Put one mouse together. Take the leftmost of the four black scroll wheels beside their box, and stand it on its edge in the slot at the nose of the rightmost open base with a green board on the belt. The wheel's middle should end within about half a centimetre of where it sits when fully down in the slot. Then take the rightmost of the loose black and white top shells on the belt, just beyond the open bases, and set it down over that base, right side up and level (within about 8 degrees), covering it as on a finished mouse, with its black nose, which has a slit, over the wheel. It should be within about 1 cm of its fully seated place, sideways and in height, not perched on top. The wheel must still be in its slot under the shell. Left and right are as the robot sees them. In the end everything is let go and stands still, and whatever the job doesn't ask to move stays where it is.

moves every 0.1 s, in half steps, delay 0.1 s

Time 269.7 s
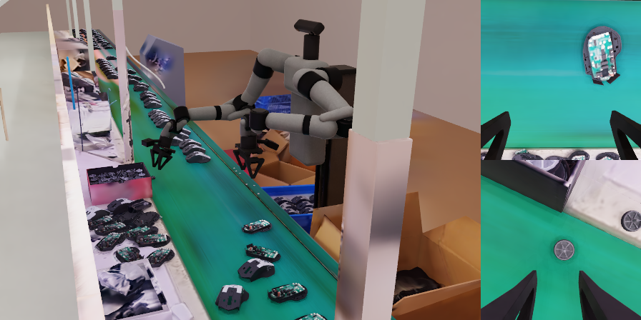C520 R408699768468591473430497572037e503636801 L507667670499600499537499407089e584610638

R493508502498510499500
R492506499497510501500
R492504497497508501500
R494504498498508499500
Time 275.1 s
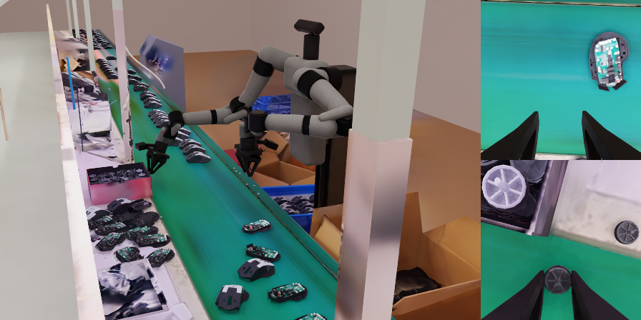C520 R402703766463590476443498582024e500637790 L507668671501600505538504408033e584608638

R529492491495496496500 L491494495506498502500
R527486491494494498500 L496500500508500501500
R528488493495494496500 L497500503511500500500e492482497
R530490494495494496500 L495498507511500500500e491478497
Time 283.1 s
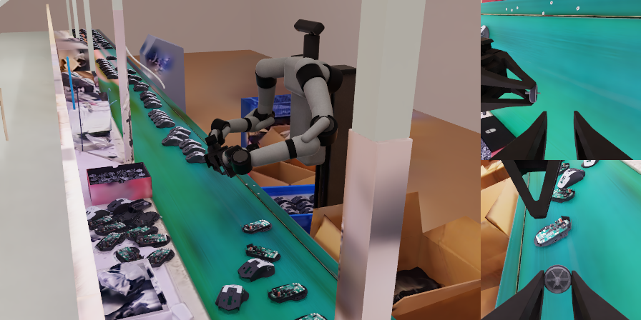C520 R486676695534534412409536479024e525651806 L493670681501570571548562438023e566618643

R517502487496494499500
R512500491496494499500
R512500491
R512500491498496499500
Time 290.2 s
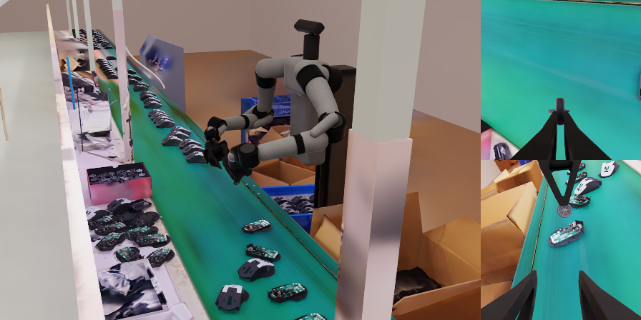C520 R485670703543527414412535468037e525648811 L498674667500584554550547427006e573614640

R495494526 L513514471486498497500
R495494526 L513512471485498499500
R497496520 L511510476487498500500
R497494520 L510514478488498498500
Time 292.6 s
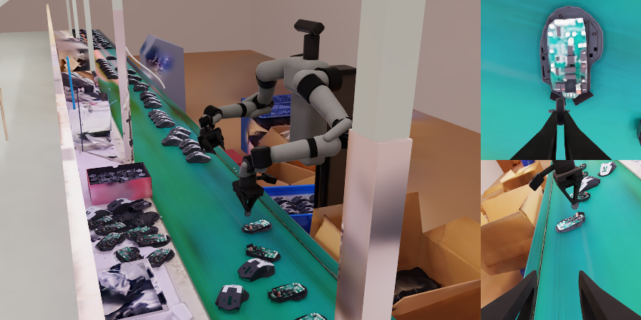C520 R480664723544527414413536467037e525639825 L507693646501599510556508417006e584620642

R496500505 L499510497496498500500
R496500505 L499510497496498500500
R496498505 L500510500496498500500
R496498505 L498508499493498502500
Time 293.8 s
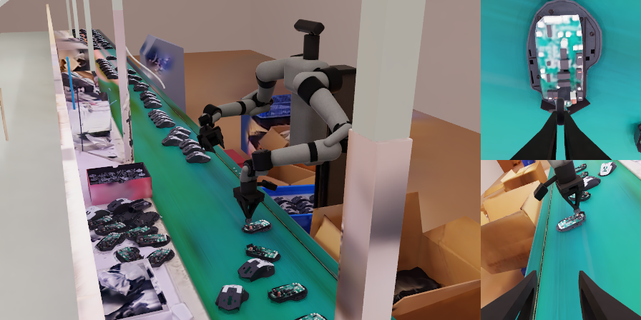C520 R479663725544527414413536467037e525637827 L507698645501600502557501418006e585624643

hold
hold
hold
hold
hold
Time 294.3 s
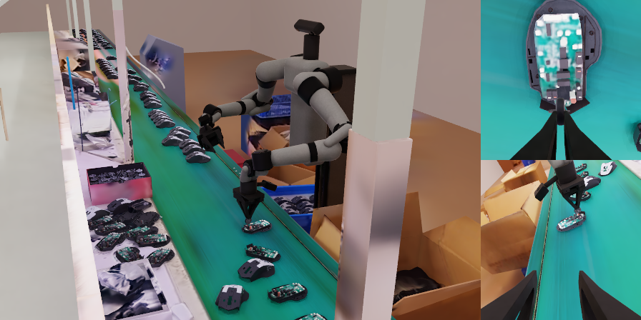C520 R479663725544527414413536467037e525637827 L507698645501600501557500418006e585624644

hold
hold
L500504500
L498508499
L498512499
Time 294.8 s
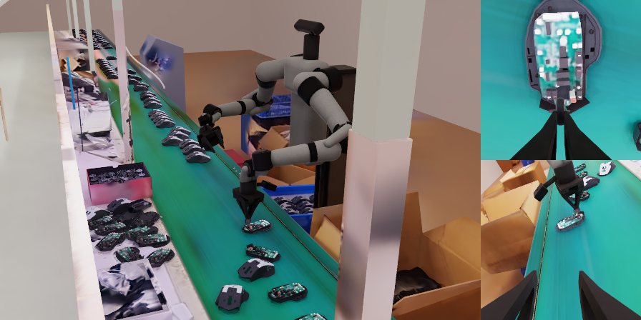C520 R479663725543527414412536467037e525636827 L507698645501600500557500418006e585624644

L499508502
hold
hold
hold
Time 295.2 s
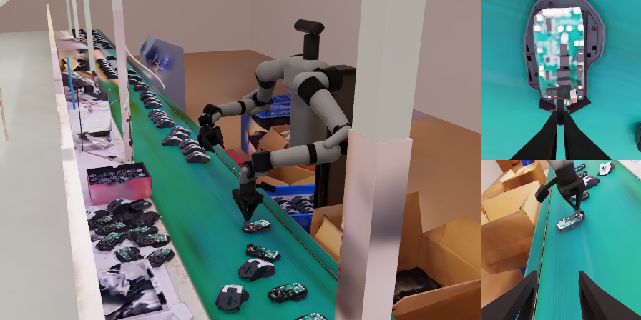C520 R479663725543527414412536467037e525636827 L506700644501600500558500418006e585626644

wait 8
L500502500
L500506500
L500510500
L500512500
L500512500
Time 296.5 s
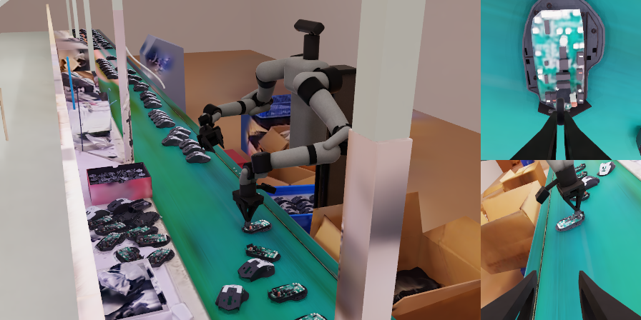C520 R479663725543527414412536467037e525636827 L506701644501600500558500418006e584627645

L499512502
L499512502
L501512503
L501508503
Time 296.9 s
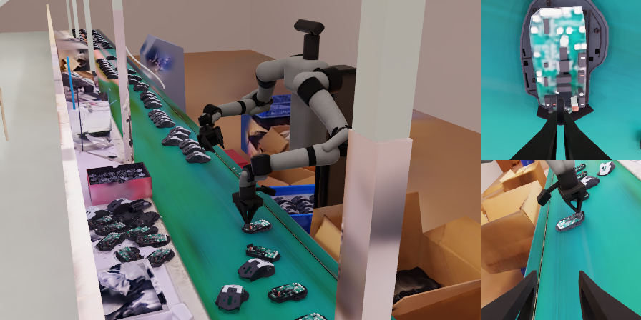C520 R479663725543527414412536467037e525636827 L506703644501600500558500418006e584628646

hold
hold
hold
hold
L500500500500500500514
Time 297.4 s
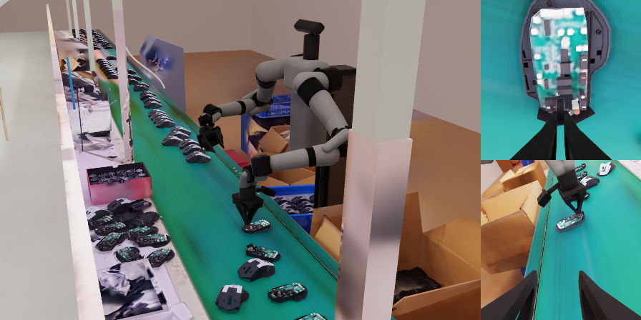C520 R479663725543527414412536467037e525636827 L506704644501600500558500418006e584628646

L500500500500500500511
L500500500500500500506
hold
hold
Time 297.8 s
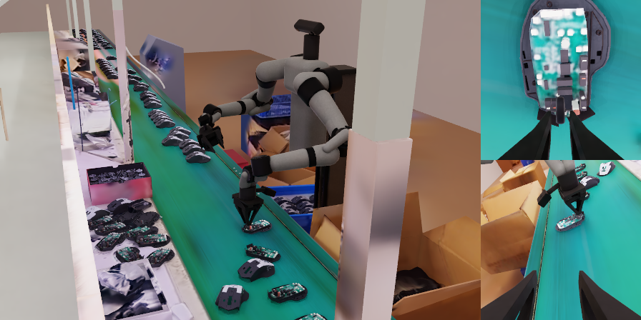C520 R479663725543527414412536467037e525636827 L506704645501600500558500418016e584628646

hold
L500486500
L500470500
L499442468495498502500
L500422436492496505500
L498436412488494509500
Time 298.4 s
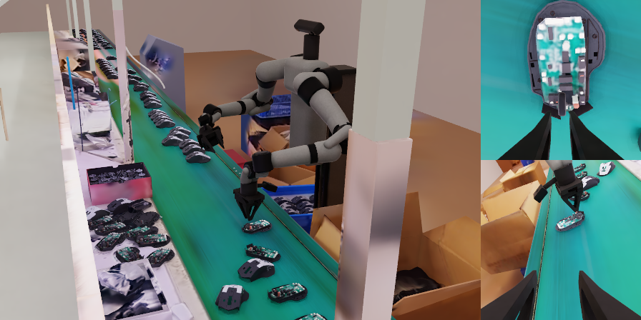C520 R479663725543527414412536467037e525636827 L507697643500600502557501418016e585624644

L497462420490496509500
L502480430493498506500
L505488427492498505540
L499486423491496507540
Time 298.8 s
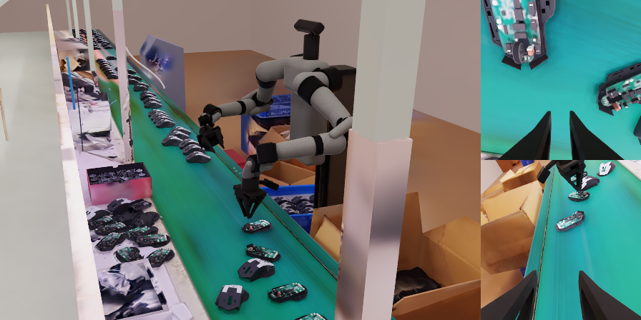C520 R479663725543527414412536467037e525636827 L506689627494600496559500419023e586619641

L495488426493496508540
L496494460498498506540
L492490457497498508529
L492492440495498509513
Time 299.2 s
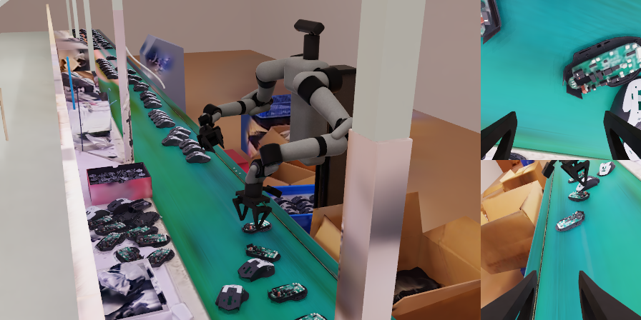C520 R479663725543527414412536467037e525636827 L507689615489599492560500420088e585620641

L495492421492496510500
L492492459495498507500e492482493
L490494458495498507500e491476488
L492496435492498510500
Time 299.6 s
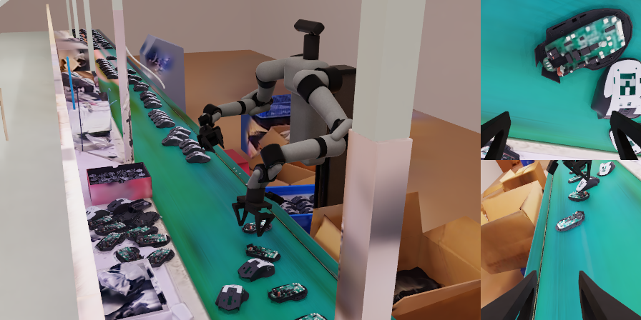C520 R479663725543527414412536467037e525636827 L507690605486598489561500421089e582620641

L494494412490494511500
L487494455495496509500
L486500463495498507500
L488506451495498509500e476482495
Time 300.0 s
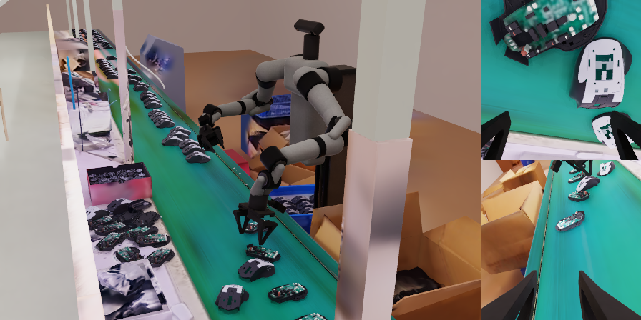C520 R479663725543527414412536467037e525636827 L507691592482597485563499422089e578617640

L491504443495496509500
L487496453493498508500
L481492463495498509500
L485500477495498507500
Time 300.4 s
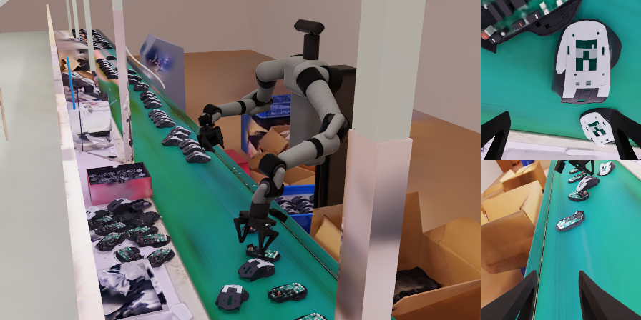C520 R479663725543527414412536467037e525636827 L508693584480596482564499423089e574616640

L489506483495498507500
L490508488496500505500
L494508487
L490500488496500505500
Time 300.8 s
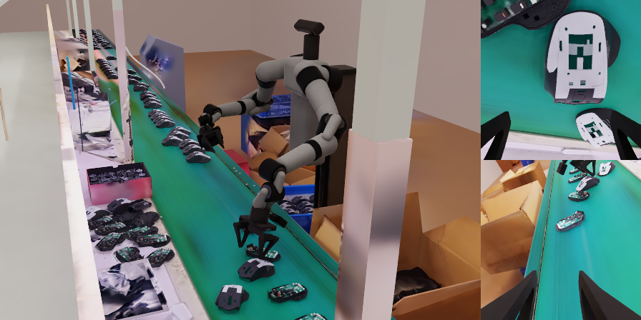C520 R479663725543527414412536467037e525636827 L508696581479596480565499424089e572616641

L488496487495500507500
L491500488496500505500e492486497
L494502487e491484497
L491494488
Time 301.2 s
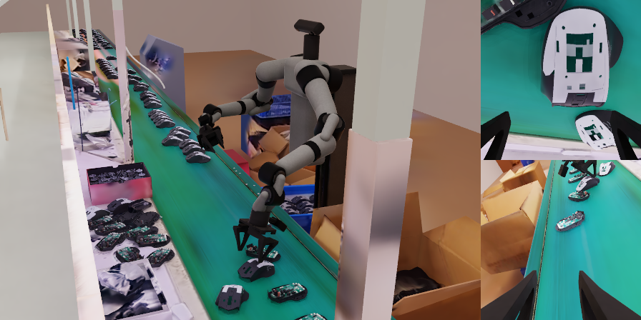C520 R479663725543527414412536467037e525636827 L508698581478595480565499424089e570615641

L487484483495498507500
L486486493498498506500
L492490493
L494492493
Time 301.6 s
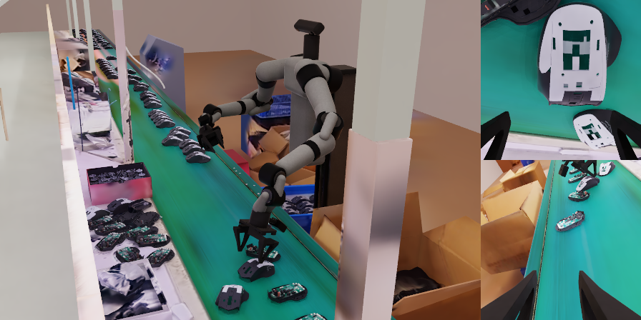C520 R479663725543527414412536467037e525636827 L507698579477595479565499424089e569614641

L493494495
L495494496
L495496496
L497498497
L496496499
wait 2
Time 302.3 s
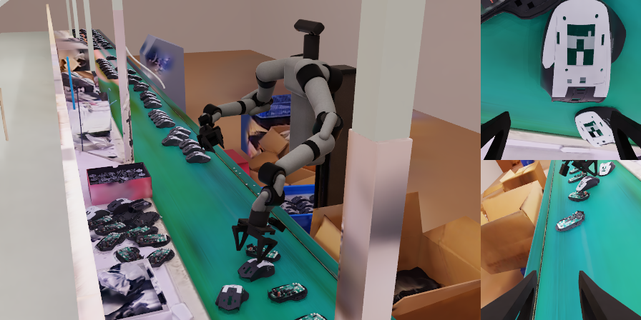C520 R479663725543527414412536467037e525636827 L506697579476595479565500424089e569615641

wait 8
L512514491
L523526485497500501500
L525530490
L514534503
L504530506e475494504
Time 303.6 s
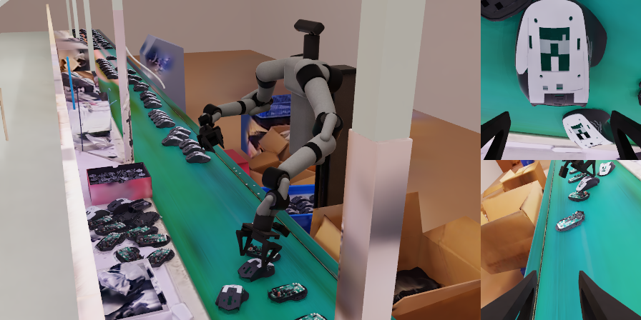C520 R479663725543527414412536467037e525636827 L510700575475594476566498425089e569615641

L493526512e473490505
L485510507
L486504503
L493512508
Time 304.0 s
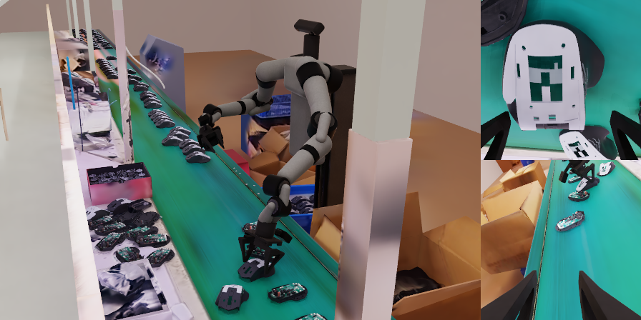C520 R479663725543527414412536467037e525636827 L511705575476594476566498425089e564615642

L495516509e475496506
L493512508e472494507
L489508507
L489504507501502503494
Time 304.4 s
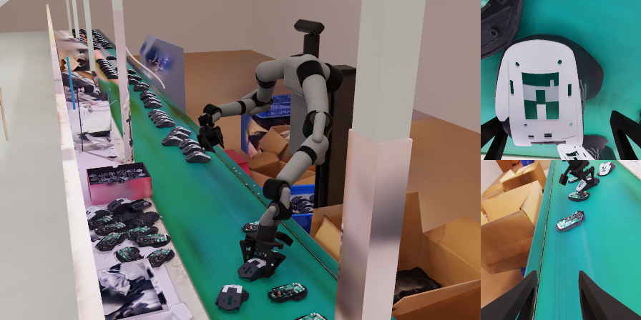C520 R479663725543527414412536467037e525636827 L512707575477594476567498425089e561615643

L490504509503502503494
L497504508502502501488
L497500503502500501488
L498502506502500501488
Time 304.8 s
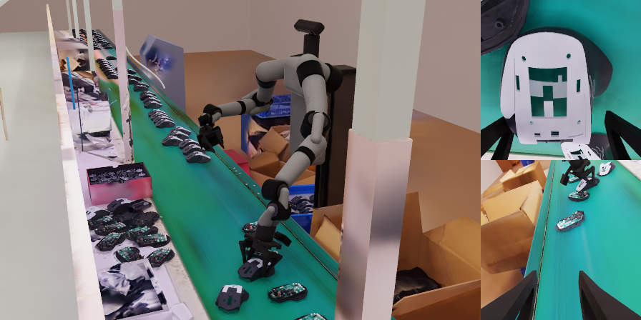C520 R479663725543527414412536467037e525636827 L511707576475594477566499425076e560615643

L498502506502502501488
L500502504501502498488
L499502502500500500488
L499500502500500500488
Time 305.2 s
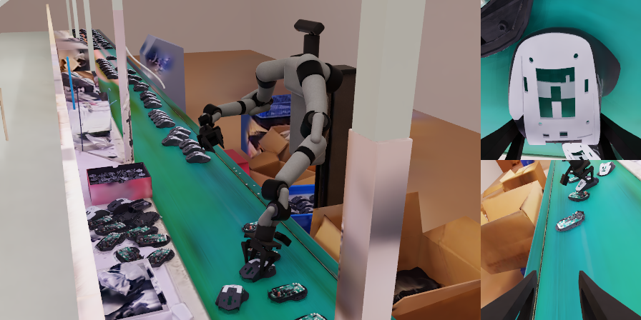C520 R479663725543527414412536467037e525636827 L511707576475594477566499425059e560615643

L499500502500500500488
L500500500500500500494
L500502500500500500494
L500502500500500500494
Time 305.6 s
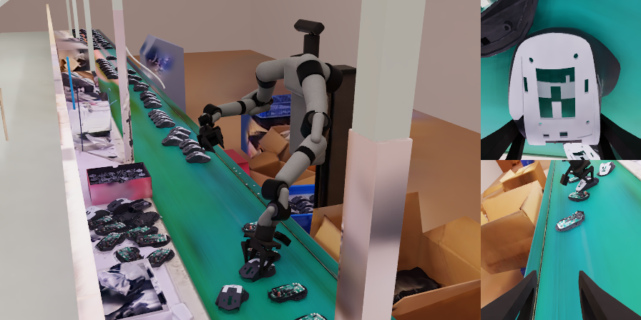C520 R479663725543527414412536467037e525636827 L511707576475594478566500425059e560615643

L500500500500500500504
hold
hold
L500480500
L500460500
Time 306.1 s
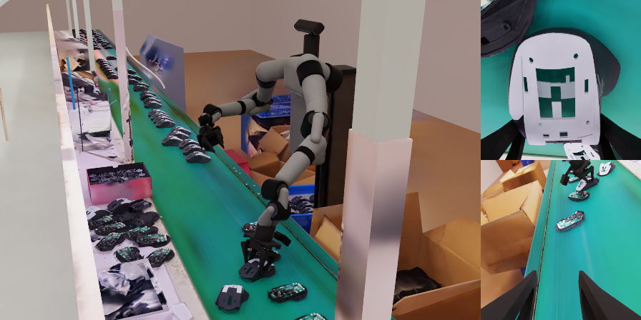C520 R479663725543527414412536467037e525636827 L510707577475594478566500425059e561613643

L504432518
L510416538497500497500
L516440550497504497500
L513466545
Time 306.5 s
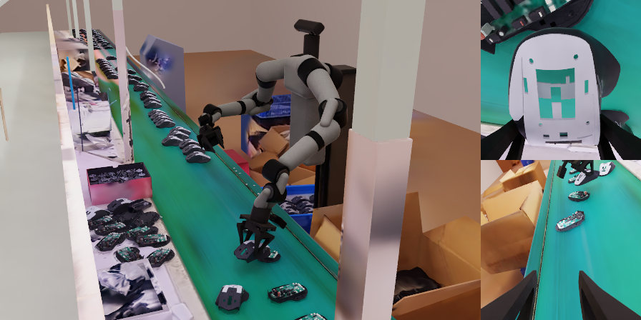C520 R479663725543527414412536467037e525636827 L507693587472594479564502423059e574601638

L514484556499502497500
L506490536
L503492533
L502494548497502497500
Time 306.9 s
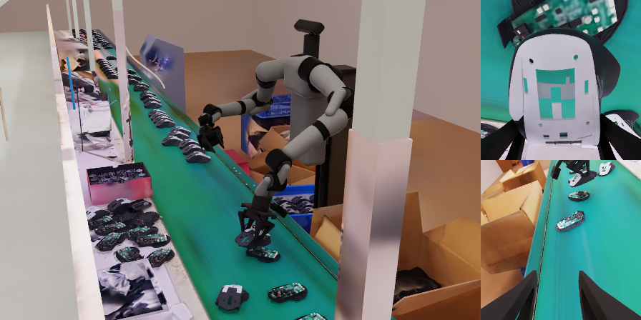C520 R479663725543527414412536467037e525636827 L508692595473594479564501423059e580593637

L498496574
L496494539
L497492531497502501500
L499494544
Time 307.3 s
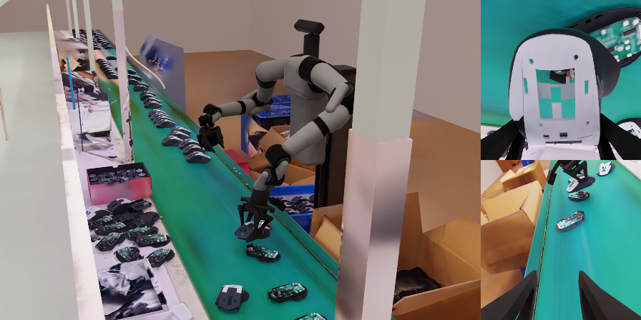C520 R479663725543527414412536467037e525636827 L507692607473594481561501421059e582590637

L497500573500504500500
L499502544
L498500535
L496500545496500499500
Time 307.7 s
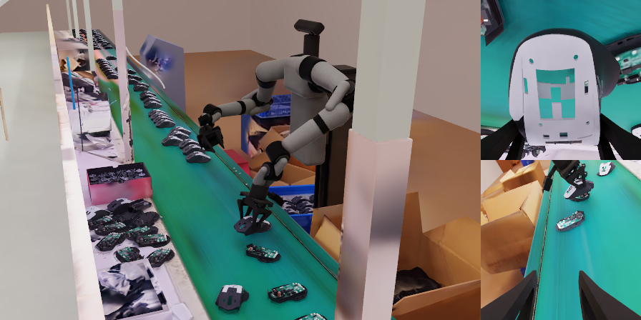C520 R479663725543527414412536467037e525636827 L506692618472594481559501420059e584588637

L495504573501504498500
L499504544
L497504537499502502500
L496506545
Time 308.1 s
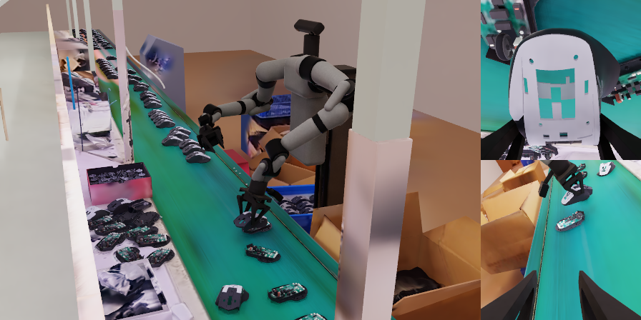C520 R479663725543527414412536467037e525636827 L505693628472594480559500419059e584588638

L501510556501504498500
L500510540
L500506530
L503510527498502499500
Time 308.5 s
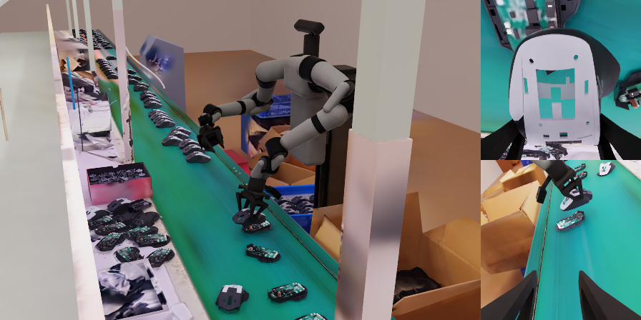C520 R479663725543527414412536467037e525636827 L505694637472594481557501418059e584589638

L507512522
L506512517
L505508515
L504506512
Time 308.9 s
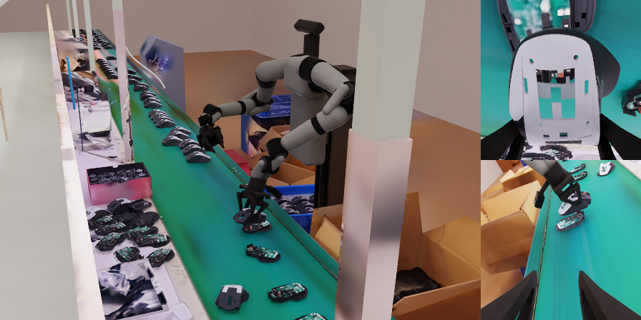C520 R479663725543527414412536467037e525636827 L506696640472594481557500418059e584590638

L503508514
L504508512501502498500
L505508515
L505506510
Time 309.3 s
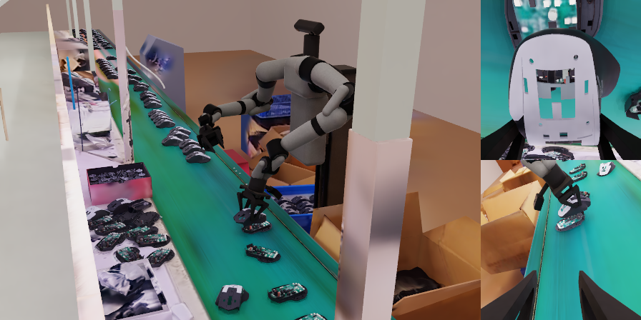C520 R479663725543527414412536467037e525636827 L506696642472594481556500417059e584591638

L505506508
L502504505
L503502503
L501502503
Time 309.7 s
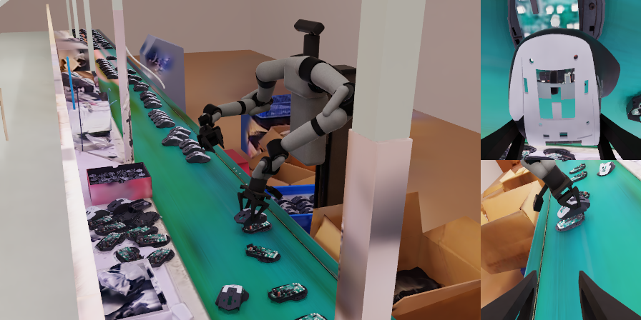C520 R479663725543527414412536467037e525636827 L506697643472594481556500417059e584591638

hold
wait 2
L514502509
L523502519
L529504519
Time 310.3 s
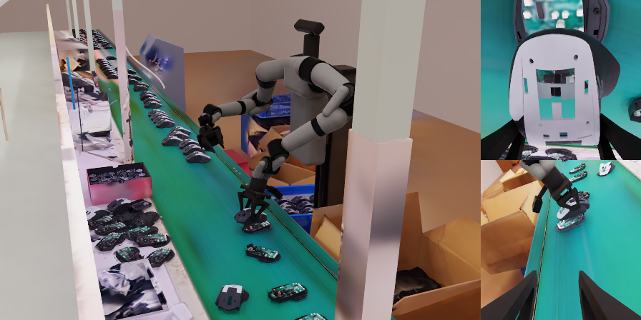C520 R479663725543527414412536467037e525636827 L507697645472594482556500417059e585591638

L518500502
L508504496
L503510497
L506514500
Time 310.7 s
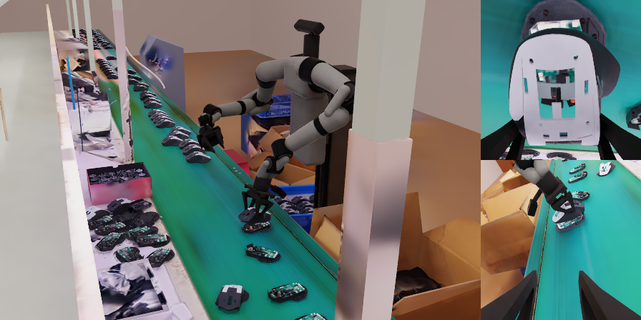C520 R479663725543527414412536467037e525636827 L510698647472594481555500417059e586590638

L503514503
L504512501
L502510501
L504512500
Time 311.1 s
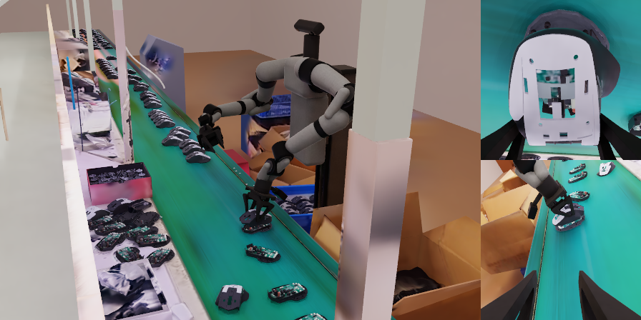C520 R479663725543527414412536467037e525636827 L511700648472594482555500417059e586592638

L503510499
L503506499
hold
hold
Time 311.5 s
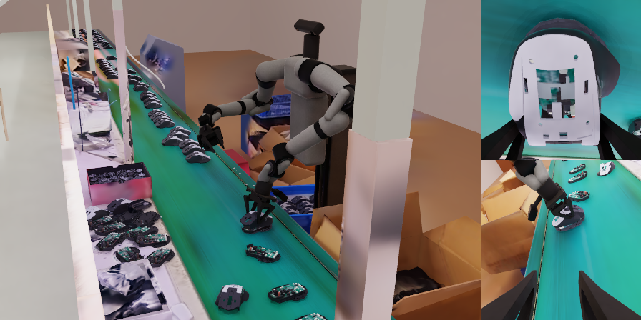C520 R479663725543527414412536467037e525636827 L512702648473594481556500417059e586593638

hold
L498504499
L498508499
L500510500
L499510502
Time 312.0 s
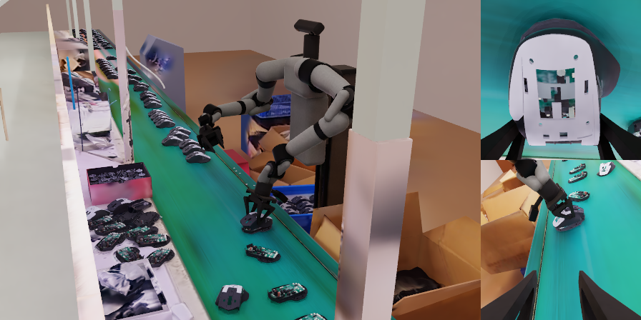C520 R479663725543527414412536467037e525636827 L512703647473594481556499417059e585594638

L497506501
L497508501
L500510500
L500512500
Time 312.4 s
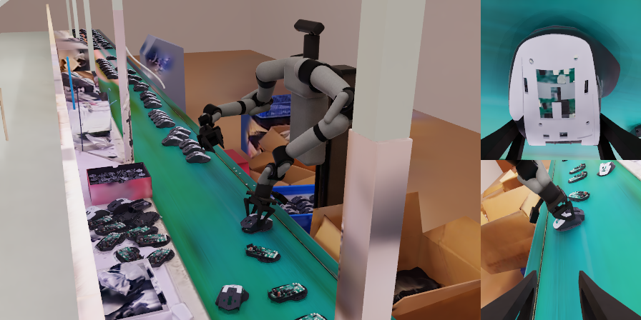C520 R479663725543527414412536467037e525636827 L512705647473594481556499417059e585595638

L497508501
L496504500
L496500500
L494498500
